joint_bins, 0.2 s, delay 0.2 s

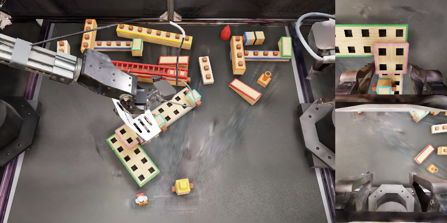R joints 4 -43 29 -2 86 3, -4 -278 287, -1 31 -95, 100 2 -1, 54. L joints 0 16 19 -1 56 -41, -2 89 47, -3 5 -100, 78 63 1, 62. Camera -254 2 729, 41 0 -91, 1 -100 0

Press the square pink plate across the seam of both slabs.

128 128 128 128 128 128 199 128 128 128 128 128 128 80
